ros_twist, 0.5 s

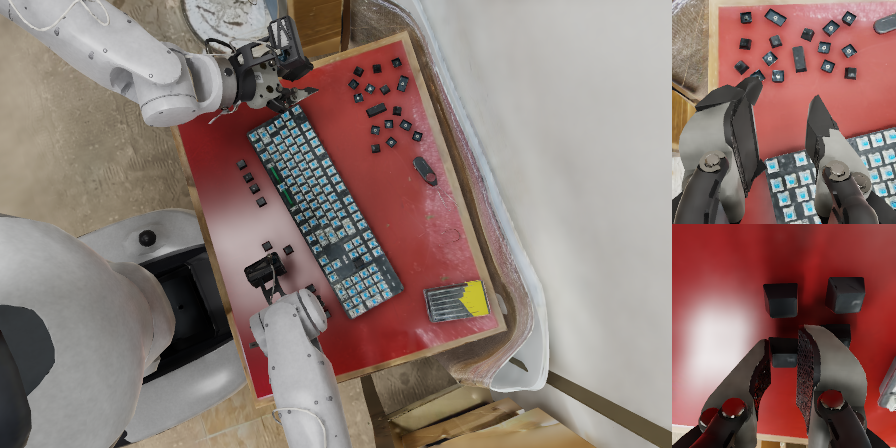R 286 -107 23, 1 0 -100, 99 12 1, 14. L 460 248 212, 82 -11 -57, -12 -99 1, 23. Camera 383 -48 1068, 3 7 -100, 92 -40 0

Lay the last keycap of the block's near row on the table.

right_twist: {linear: {x: 0.002, y: 0.002, z: -0.006}, angular: {x: 0.00, y: -0.01, z: 0.00}}
right_gripper: {position: 0.029}
left_twist: {linear: {x: 0.000, y: 0.000, z: 0.000}, angular: {x: 0.00, y: 0.00, z: 0.00}}
left_gripper: {position: 0.023}
